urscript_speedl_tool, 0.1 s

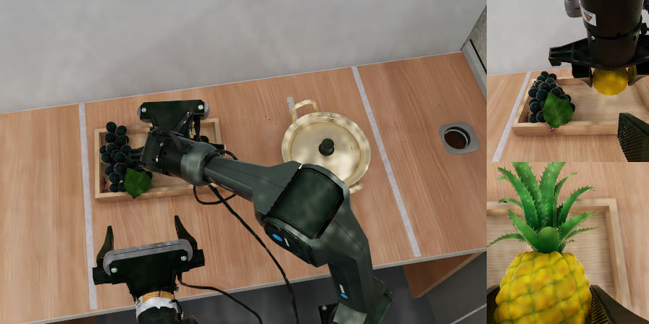R -116 892 462, -1 89 46, 100 -2 5, 57. L -160 818 282, -23 28 93, 97 12 21, 100. Camera 973, 0 90 44, 100 0 0

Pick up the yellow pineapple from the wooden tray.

speedl(in_tool([0.002, -0.004, 0.002, 0.00, 0.00, 0.00]), a=5) # right
rq_move(212) # right
speedl(in_tool([0.000, 0.000, 0.000, 0.00, 0.00, 0.00]), a=5) # left
rq_move(0) # left
